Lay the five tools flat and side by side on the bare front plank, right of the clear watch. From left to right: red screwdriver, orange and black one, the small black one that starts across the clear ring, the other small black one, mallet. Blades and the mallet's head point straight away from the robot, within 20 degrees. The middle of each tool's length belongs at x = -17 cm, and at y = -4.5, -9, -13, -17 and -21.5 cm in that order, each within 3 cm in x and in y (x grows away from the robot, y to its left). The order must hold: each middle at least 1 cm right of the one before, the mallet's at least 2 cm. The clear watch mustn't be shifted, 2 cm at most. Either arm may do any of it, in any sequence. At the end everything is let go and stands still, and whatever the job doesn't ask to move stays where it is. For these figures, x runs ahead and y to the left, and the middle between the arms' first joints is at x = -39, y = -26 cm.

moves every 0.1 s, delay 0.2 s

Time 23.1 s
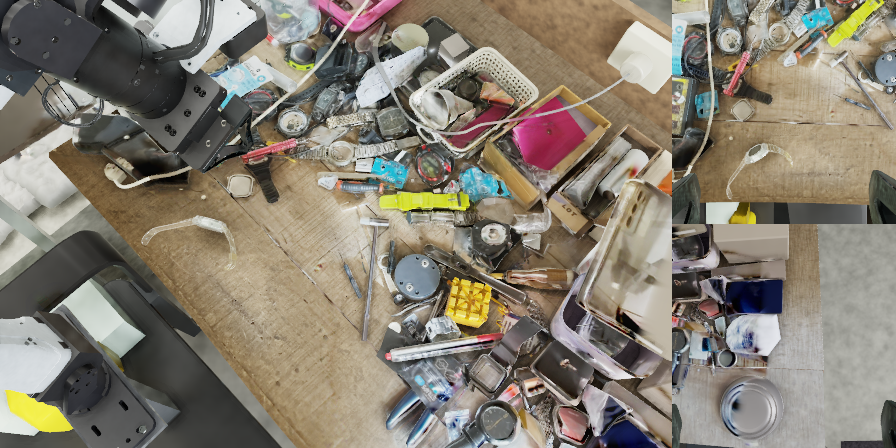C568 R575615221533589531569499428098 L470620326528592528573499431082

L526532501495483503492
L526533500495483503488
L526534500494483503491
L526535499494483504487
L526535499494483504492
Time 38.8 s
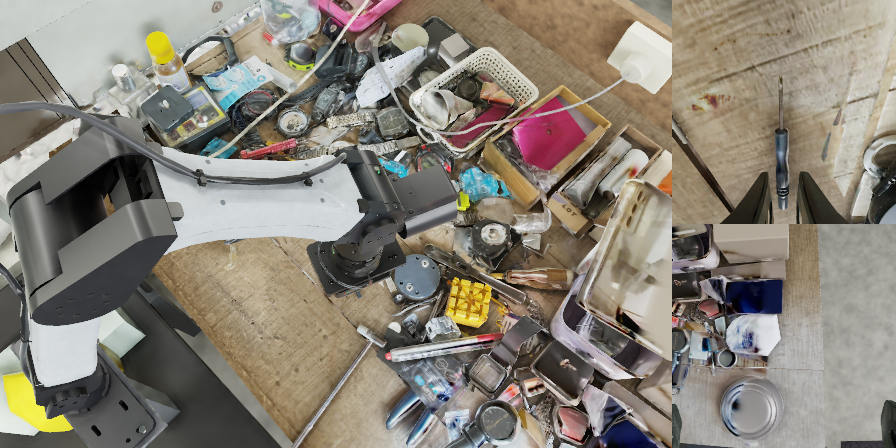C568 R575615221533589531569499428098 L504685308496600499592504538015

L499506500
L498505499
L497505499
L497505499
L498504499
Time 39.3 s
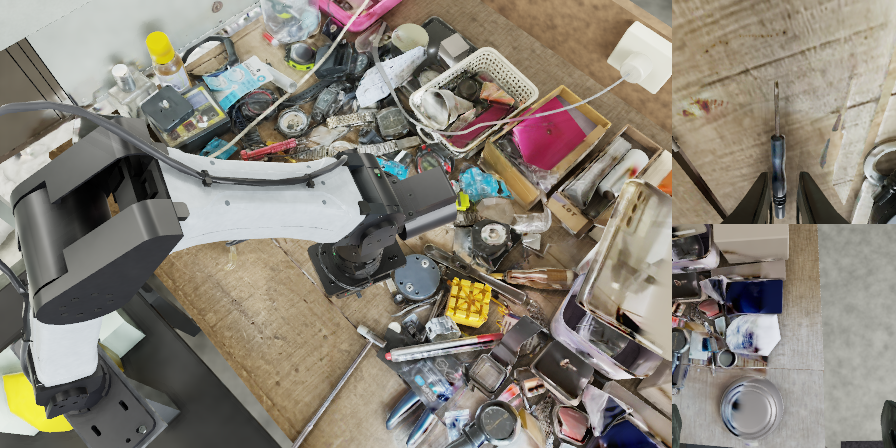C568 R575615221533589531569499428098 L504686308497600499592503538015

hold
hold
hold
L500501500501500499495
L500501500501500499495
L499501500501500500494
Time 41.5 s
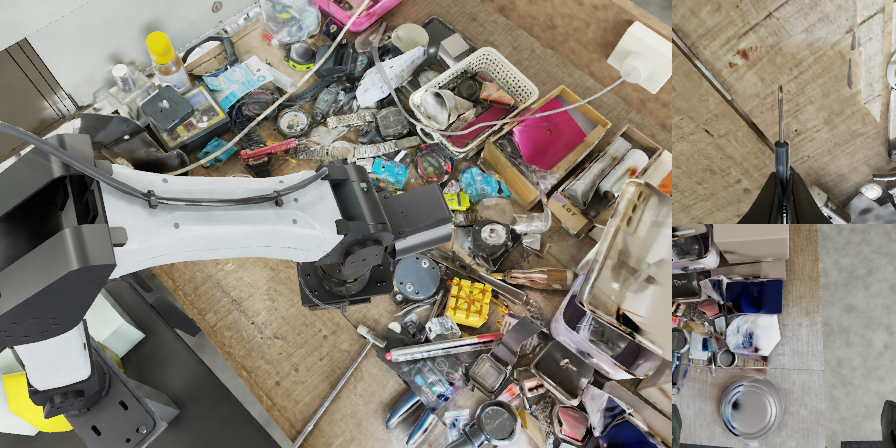C568 R575615221533589531569499428098 L500678300495600500599505510006

L496487478500529496500
L497488479500529496500
L497490479500529496500
L499490479500529495500
L500491479500529495500
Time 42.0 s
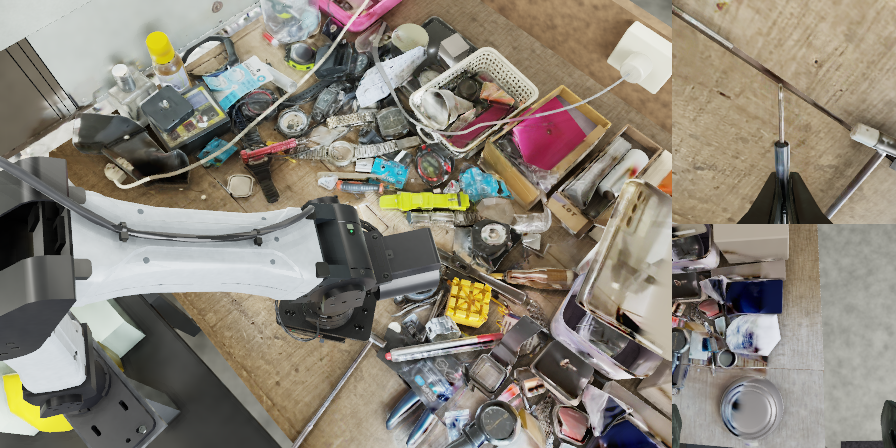C568 R575615221533589531569499428098 L495678290493600501597507475006

L501493479500529494500
L501495479499529494500
L502501481499526494500
L505503485499521494500
L507504487499517494500
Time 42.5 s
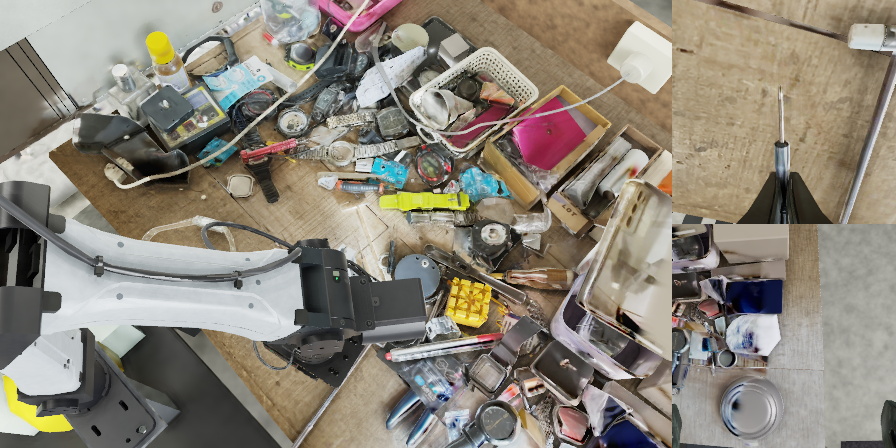C568 R575615221533589531569499428098 L490680282493600502582507443006

L510499491499512493500
L512499495499507493500
L512500497499504494500
L511501497499503494500
L510502497499502495500
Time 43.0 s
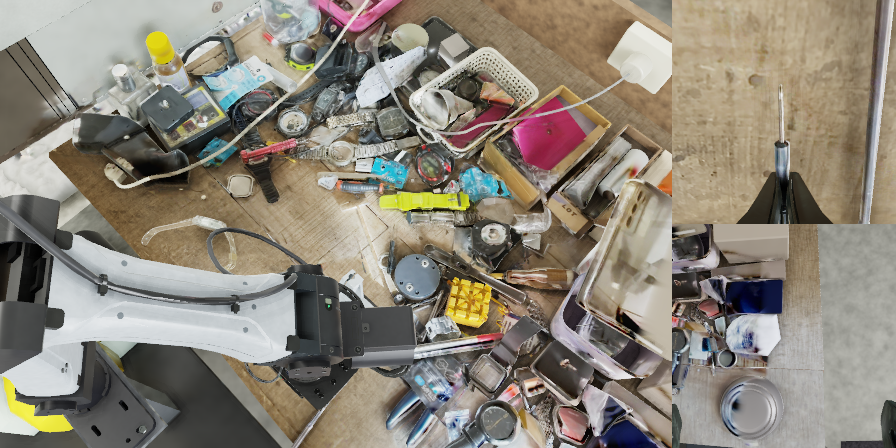C568 R575615221533589531569499428098 L489684278494600502572506431006

L510504497499502496500
L510505497499501496500
L509503497499501496500
L508500497499501497500
L509498497499501497500
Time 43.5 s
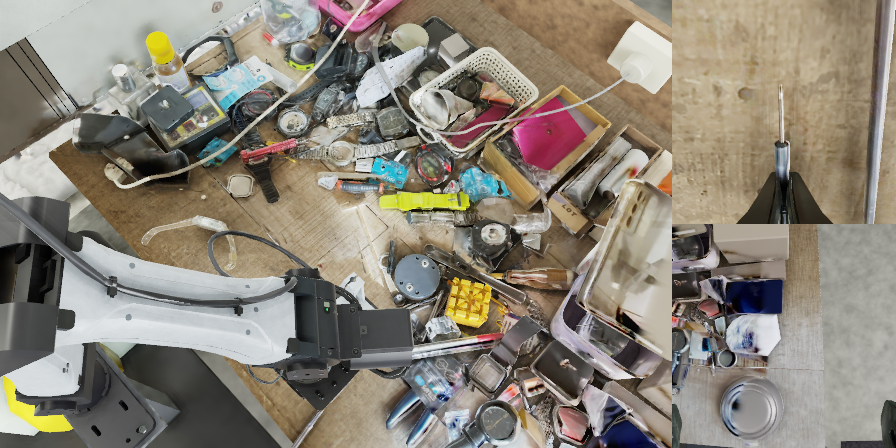C568 R575615221533589531569499428098 L490687278496600503571505430006

L509498497499501497500
L509498497499501496500
L509498497499501497500
L508498497499501497500
L507498497
L507498498
L504498498
L502497499
L501498499
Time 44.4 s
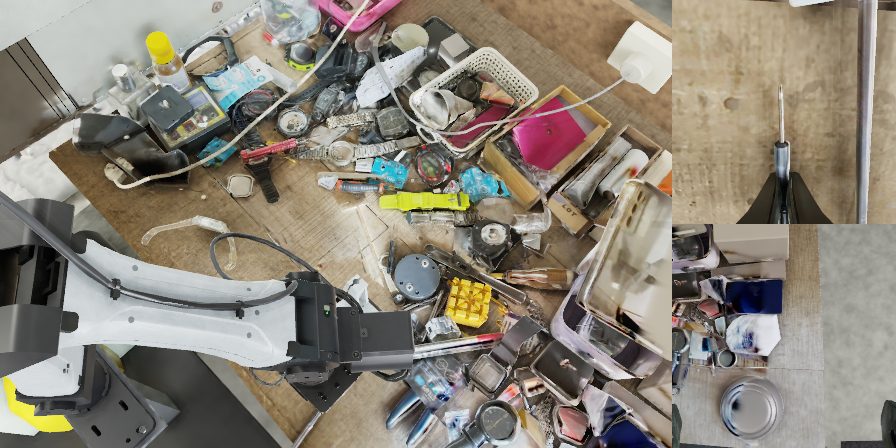C568 R575615221533589531569499428098 L491687278498600503571503429006

L501498500
hold
hold
hold
hold
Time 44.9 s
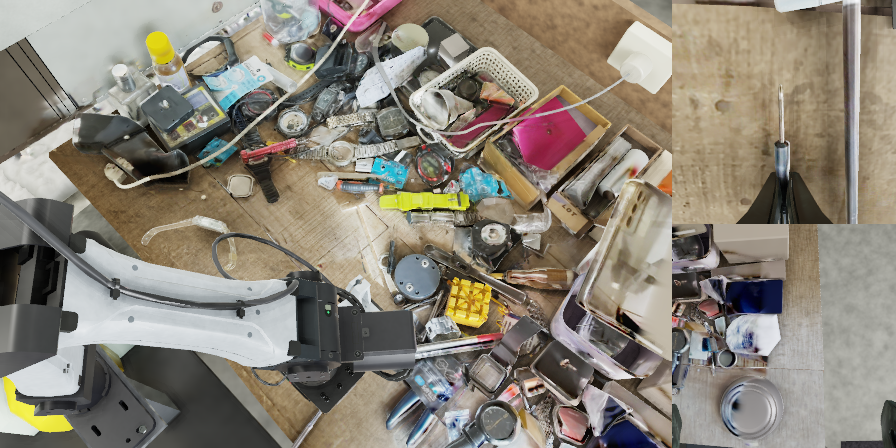C568 R575615221533589531569499428098 L492687278499600502570502429006

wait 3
L499499500500500500514
L499499500500500500509
L500500500500500500505
hold
hold
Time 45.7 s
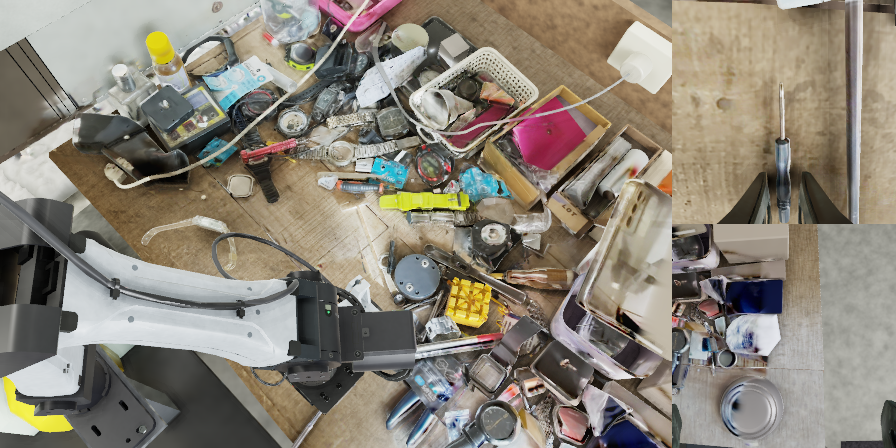C568 R575615221533589531569499428098 L492686278499600502570502429016

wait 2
L500488500
L500476500
L506467508500496500500
L510464516501492499500
L514474526500487500500
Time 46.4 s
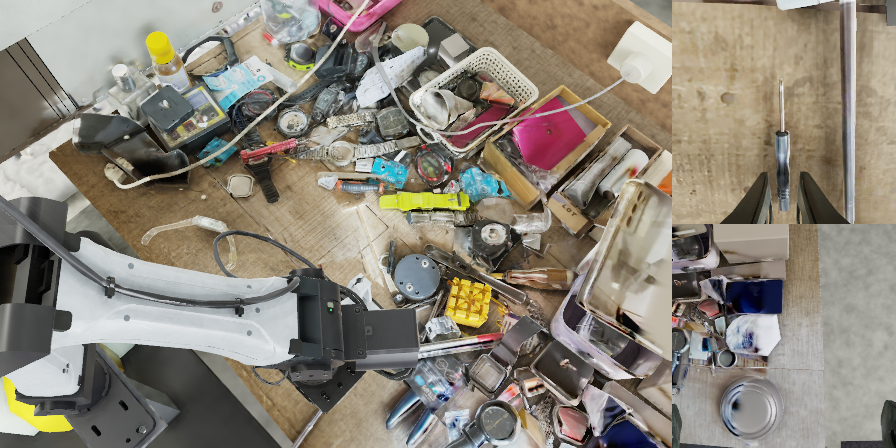C568 R575615221533589531569499428098 L492683278498600502570503429015

L514484534500482502500
L515495537500480503500
L516503536500479504500
L516505535499479504500
L518504536500478503500
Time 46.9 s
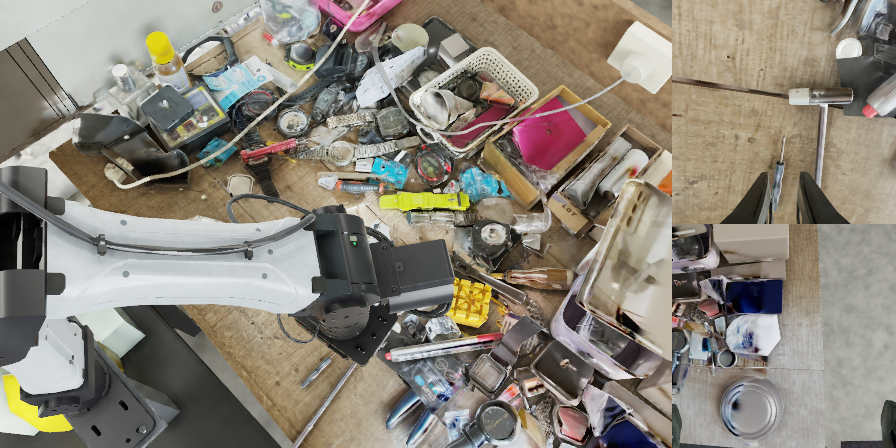C568 R575615221533589531569499428098 L501674289501600502581500442015

L520503537500478502500
L519504536500478502500
L511504524500483502500
L508505521499485503500
L506505519499486503500
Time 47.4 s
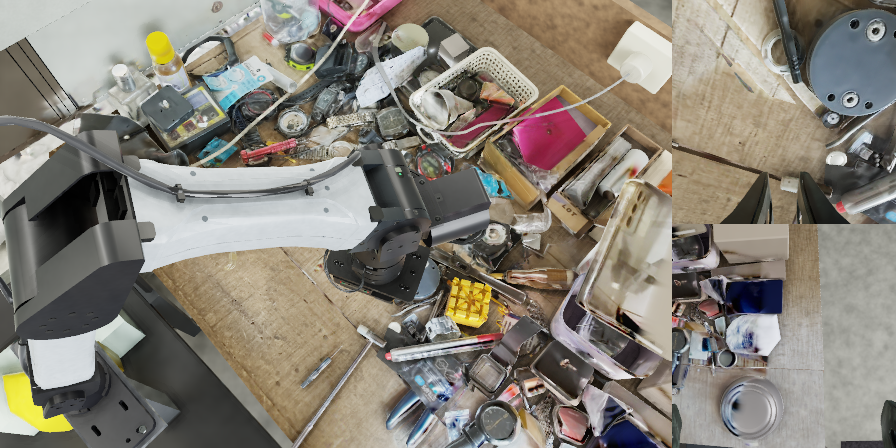C568 R575615221533589531569499428098 L511674304500600502593501464015

L509505522499486503500
L505505518499488502500
L503505514499489503500
L502505510499491503500
L503505510499491502500
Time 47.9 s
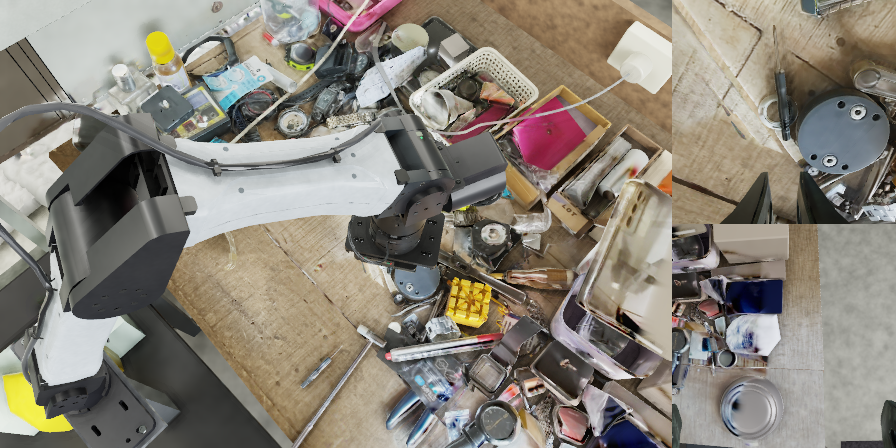C568 R575615221533589531569499428098 L515674312500600502597501477015

L502506510500492502500
L501506510499492502500
L502505510500493502500
L502506510499493502500
L500506508499494502500
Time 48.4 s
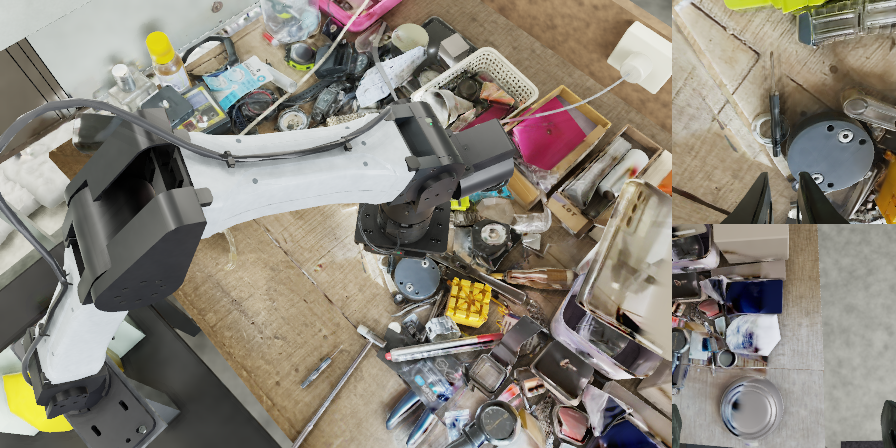C568 R575615221533589531569499428098 L518674315499600501599501484015

L498506506499495503500
L497506503499496503500
L497505502499496502500
L497506502500497502500
L497506502500497502500
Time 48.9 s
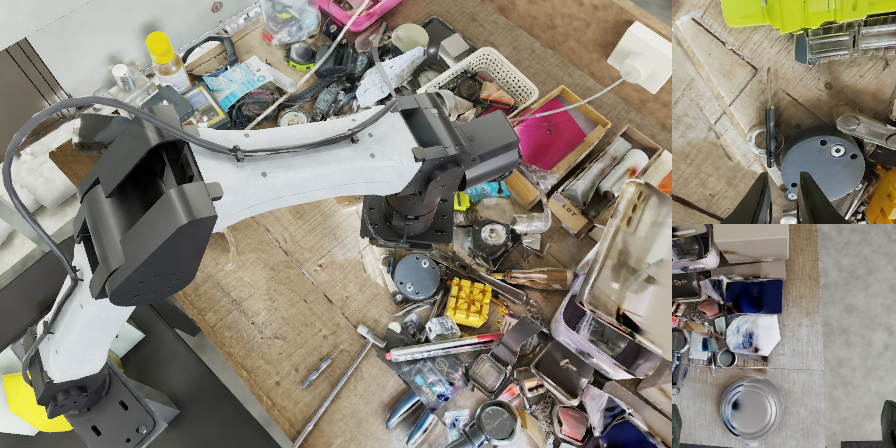C568 R575615221533589531569499428098 L519674317499600501599501487015

L497506502500497502500
L497505502
L497502502
L498501501
hold
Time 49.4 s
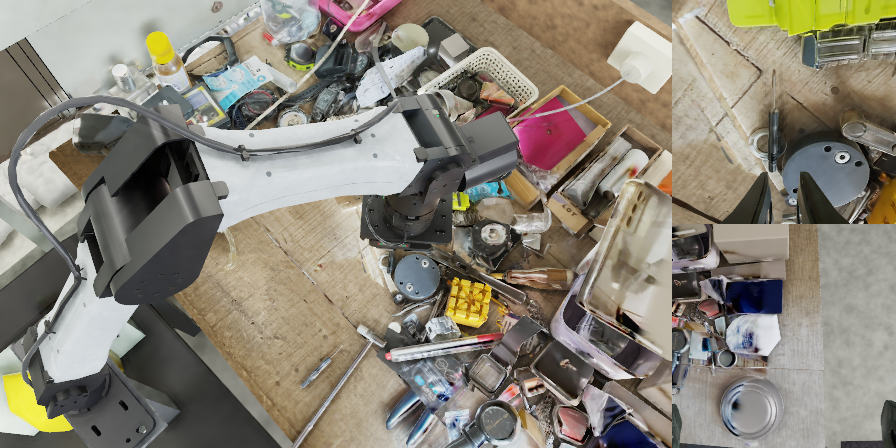C568 R575615221533589531569499428098 L518676317498600501599502490015

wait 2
L497507502500503501500
L496514504500506500500
L496519504500506500500
L500520504501505499500
L504516504501504498500
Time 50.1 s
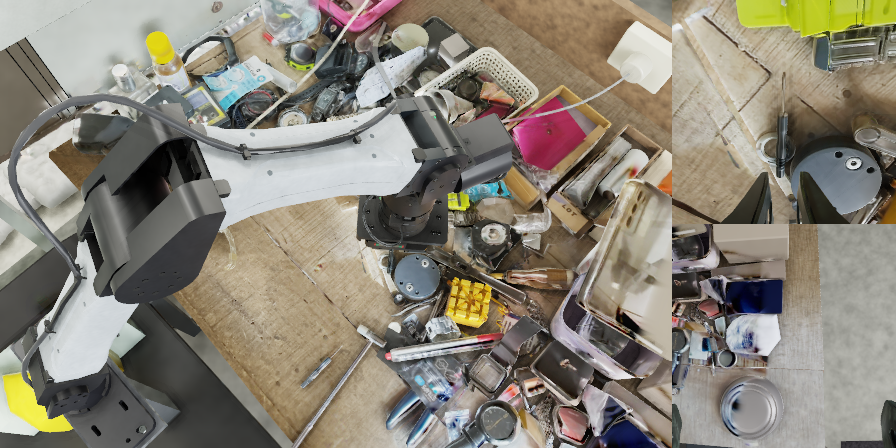C568 R575615221533589531569499428098 L516678317496600500599504489015

L506512503501504497500
L506510503501503498500
L505510502501503498500
L504511502501502498500
L503511502
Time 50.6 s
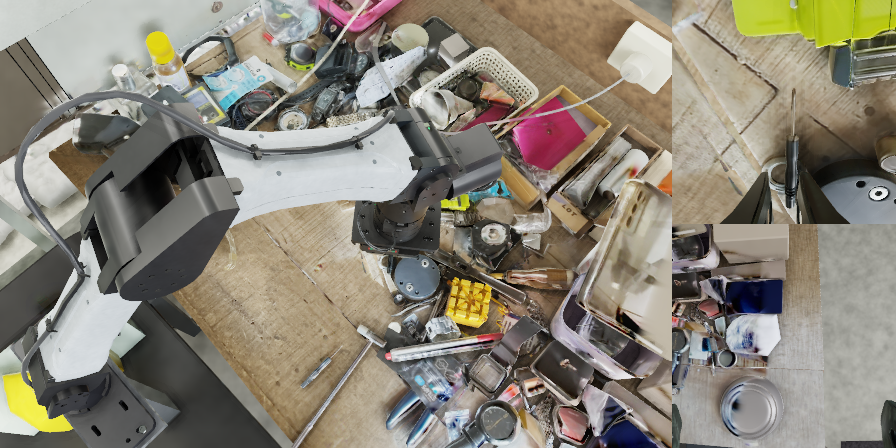C568 R575615221533589531569499428098 L516683318496600500599504487015

L504510502
L505507502
L504505502
L503503501
L502503501
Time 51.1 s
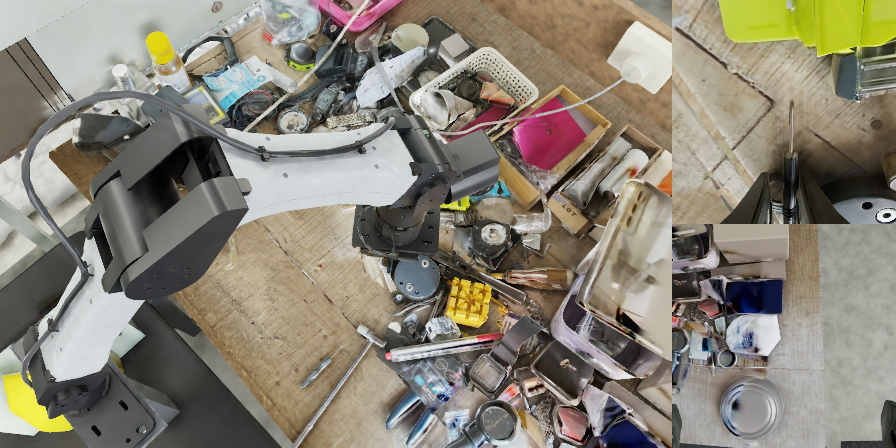C568 R575615221533589531569499428098 L516686318496600500599504487015

L502502501
L502502501
L502501501
L502501501
hold
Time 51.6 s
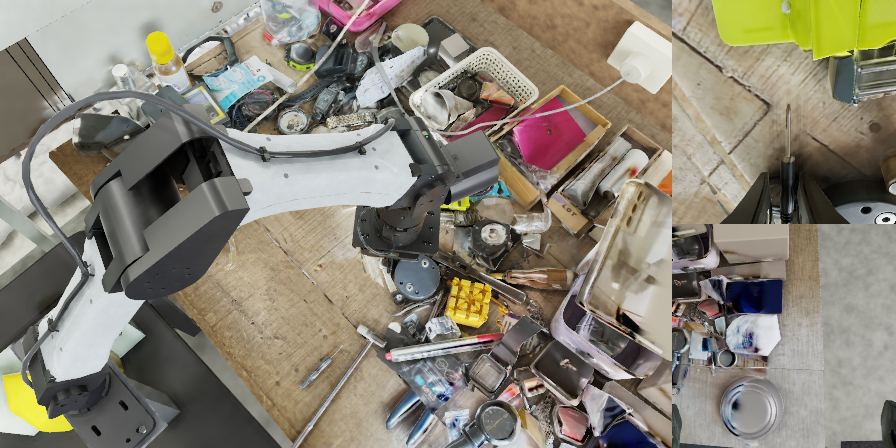C568 R575615221533589531569499428098 L516687318497600501599503486015

hold
hold
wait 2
L500500500500500500495
L500500500500500500495
L500500500500500500494
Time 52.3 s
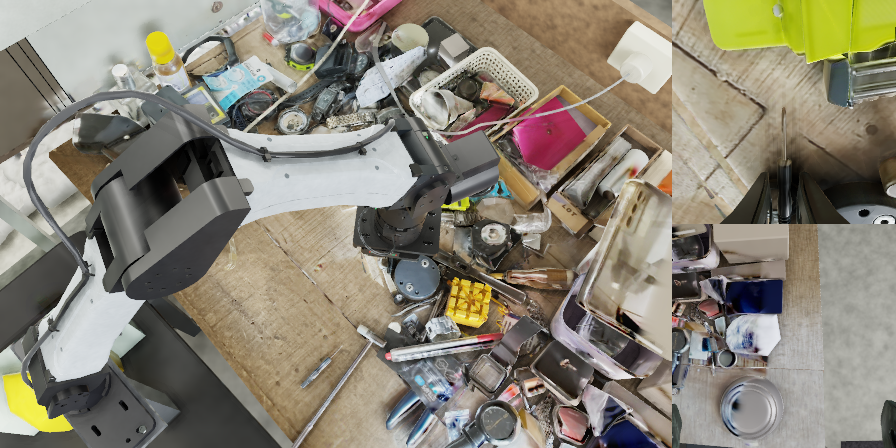C568 R575615221533589531569499428098 L517687318497600501599503485014

L500500500500500500495
L500500500500500500495
L500500500500500500495
L500500500500500500495
L500500500500500500495
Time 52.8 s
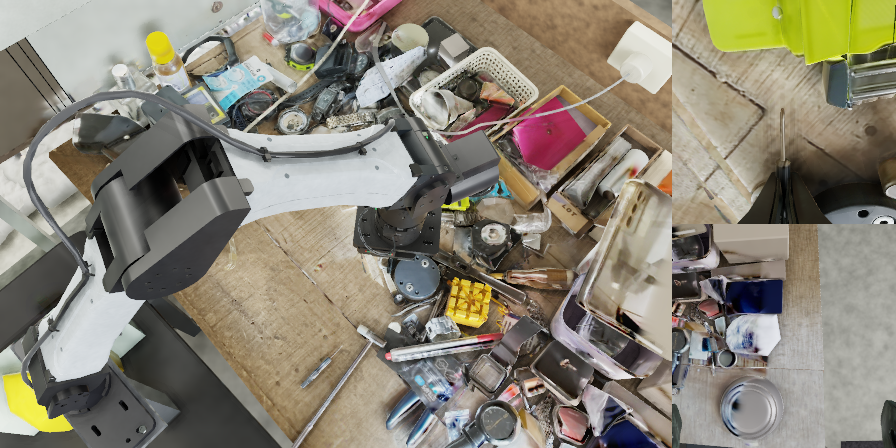C568 R575615221533589531569499428098 L517687318498600501599503485005

L500500500500500500506
L500488500
L500476500
L493467493500504500500
L488460487500508500500
L478464476500513499500
L472468469500517498500
L469478464500520499500
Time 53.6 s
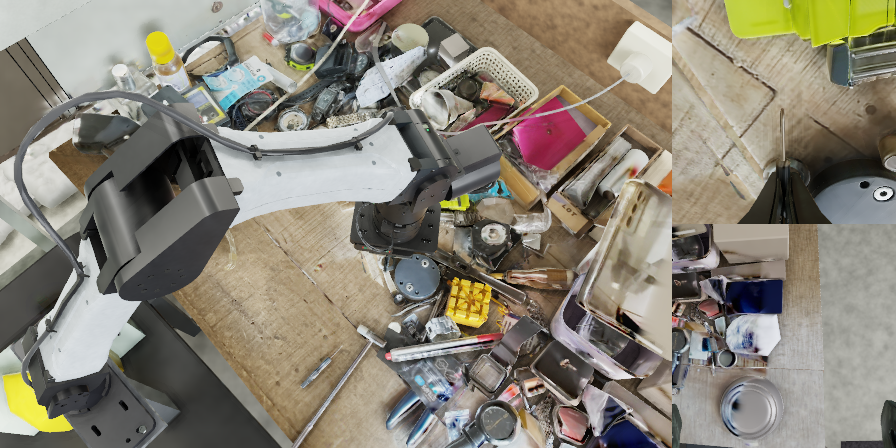C568 R575615221533589531569499428098 L515682317496600500598504482005

L473485464501522498500
L476489466501522496500
L477490467501522495500
L479489469501522494500
L480489469501522494500
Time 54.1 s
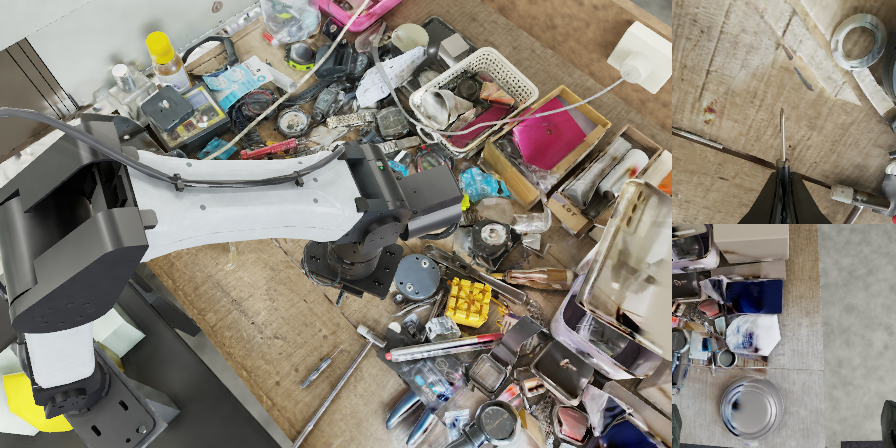C568 R575615221533589531569499428098 L500678303492600500591507459005

L480493469501521494500
L482496471501520494500
L489496479501515494500
L495501485501511494500
L498504489501509494500
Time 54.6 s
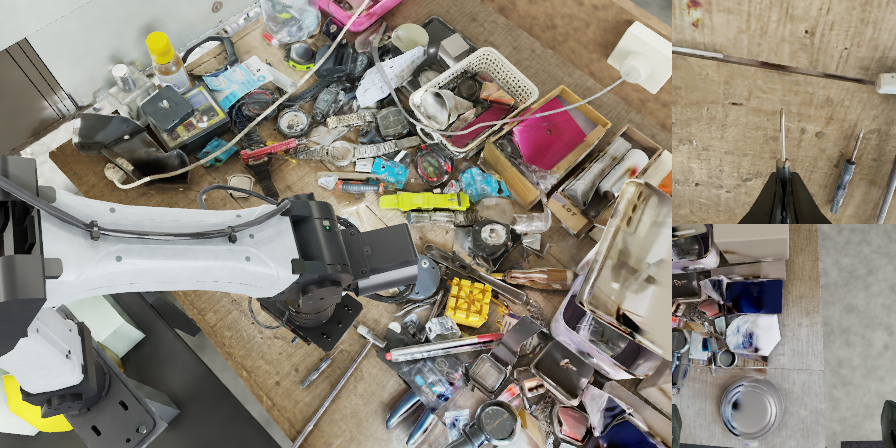C568 R575615221533589531569499428098 L489678291493600501578506437005

L498507489501508495500
L501503491501506495500
L505501495501504494500
L507501498501502494500
L506502498501502495500
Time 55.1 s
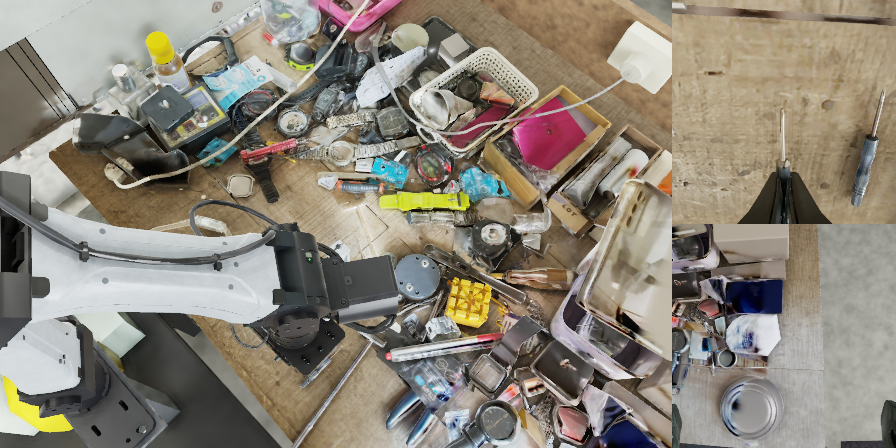C568 R575615221533589531569499428098 L485683287494600501571505430005

L506503498501501495500
L505504498500501496500
L504505498500501497500
L504504497500501497500
L503503497
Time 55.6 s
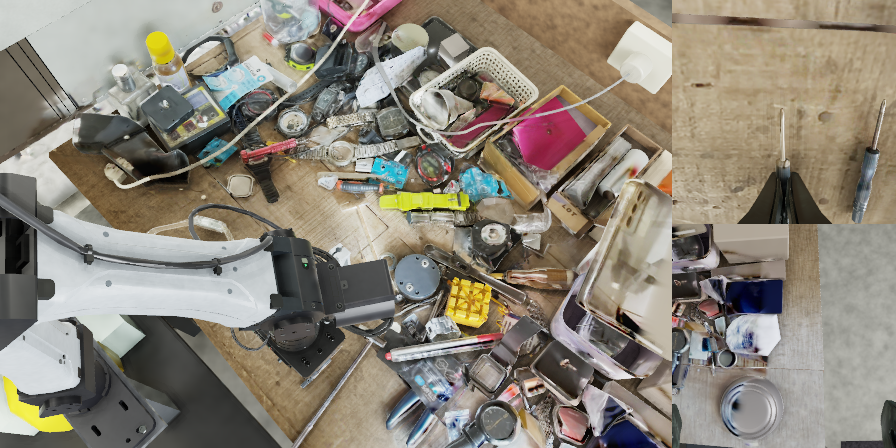C568 R575615221533589531569499428098 L486685287497600502571504430005

L502501497
L503499497
L502499497
L502499497
L502499497
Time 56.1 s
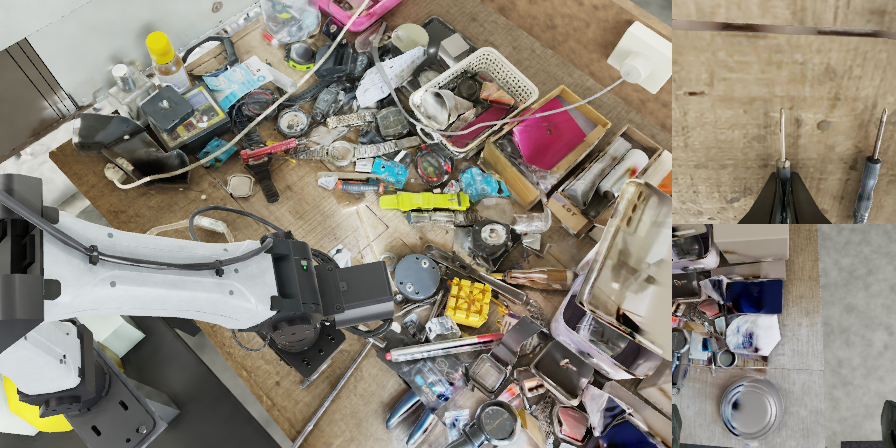C568 R575615221533589531569499428098 L486686287498600502571503430005

L502499498
L501498499
hold
hold
hold
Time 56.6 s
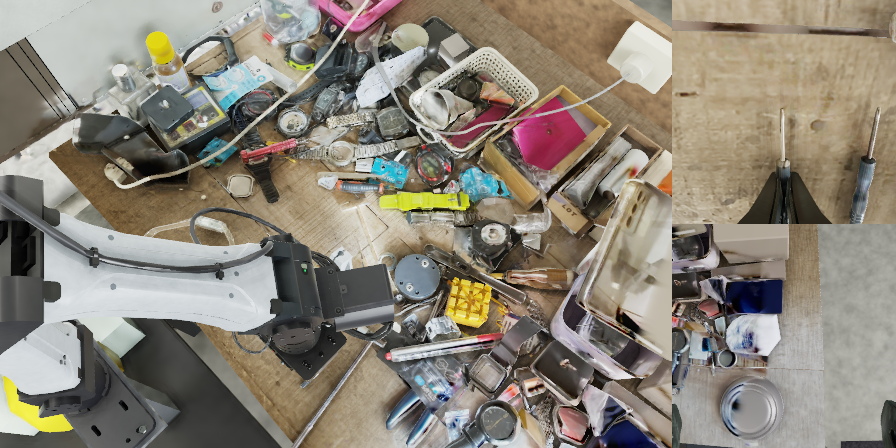C568 R575615221533589531569499428098 L487686286498600502571503429005

L501498499
hold
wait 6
L500500500500500500515
L500500500500500500515
L500500500500500500510
